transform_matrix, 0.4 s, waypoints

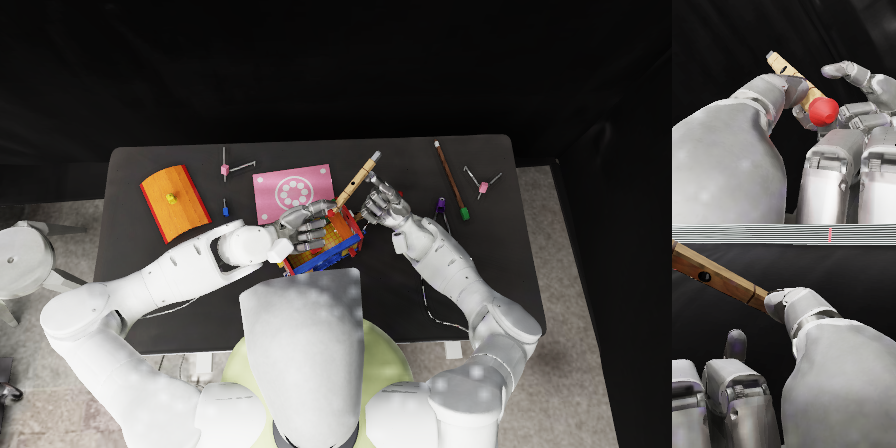R 482 -133 279, -3 43 90, -64 -70 32, 28, tips -42 -74 200, -38 -108 198, -20 -74 103, 1 -77 96, 20 -84 87. L 425 -45 296, 25 -89 38, 1 -39 -92, 13, tips -41 82 195, -40 103 195, -20 74 102, 0 76 96, 18 82 86. Camera 58 -20 1217, 33 -2 -94, -3 -100 1
right matrix: -0.769 -0.638 -0.030 0.482 0.566 -0.702 0.432 -0.133 -0.296 0.315 0.901 0.279; gripper: 0.028; thumb: -0.042 -0.074 0.200; index: -0.038 -0.108 0.198; middle: -0.020 -0.074 0.103; ring: 0.001 -0.077 0.096; little: 0.020 -0.084 0.087
left matrix: -0.969 0.013 0.246 0.425 -0.231 -0.391 -0.891 -0.045 0.085 -0.920 0.382 0.296; gripper: 0.013; thumb: -0.041 0.082 0.195; index: -0.040 0.103 0.195; middle: -0.020 0.074 0.102; ring: 0.000 0.076 0.096; little: 0.018 0.082 0.086

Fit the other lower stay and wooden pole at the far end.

right matrix: -0.807 -0.583 -0.096 0.488 0.298 -0.542 0.786 -0.172 -0.510 0.605 0.611 0.242; gripper: 0.030; thumb: -0.041 -0.074 0.199
left matrix: -0.959 0.093 0.268 0.365 -0.284 -0.304 -0.909 0.096 -0.003 -0.948 0.318 0.246; gripper: 0.000
